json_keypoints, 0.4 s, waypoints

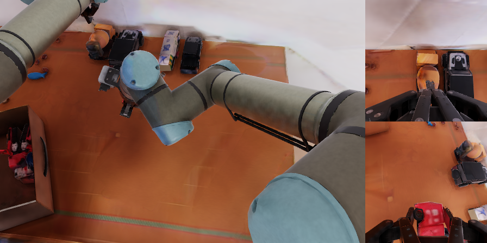R 520 190 131, 43 28 -86, 89 -30 34, 55. L 814 362 170, 20 -3 -98, -13 -99 1, 0. Camera -7 -16 856, 52 7 -85, 4 -100 -5
{"right": {"points": [468.7, 156.0, 234.4, 486.6, 200.8, 118.4, 553.0, 178.3, 144.0]}, "left": {"points": [789.9, 365.4, 287.2, 812.5, 351.5, 169.7, 815.2, 371.6, 169.6]}}

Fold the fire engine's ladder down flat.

{"right": {"points": [441.3, 149.7, 252.0, 480.1, 198.1, 147.9, 509.9, 197.3, 164.2]}, "left": {"points": [789.7, 365.5, 287.2, 812.4, 351.7, 169.8, 815.0, 371.5, 169.7]}}
